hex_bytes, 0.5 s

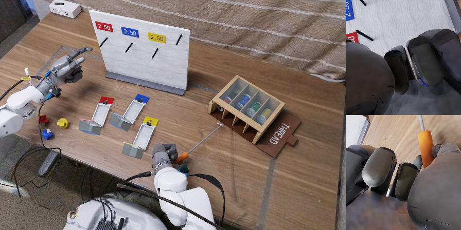R 21 865 379, 58 71 39, 67 -15 -73, 19, tips -12 -153 232, -9 -175 232, 4 -138 136, 28 -137 128, 37 -151 114. L -314 728 726, 98 -16 8, 1 47 89, 95, tips -67 117 222, -70 226 219, -24 140 125, -1 144 121, 16 150 113. Camera 901, 0 84 55, 100 0 0

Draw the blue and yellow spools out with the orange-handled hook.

8967EE7D77B6808638FFF800800800800800800800800800800800800800800800800800800800800800000800800800800800800800800800800800800800800800
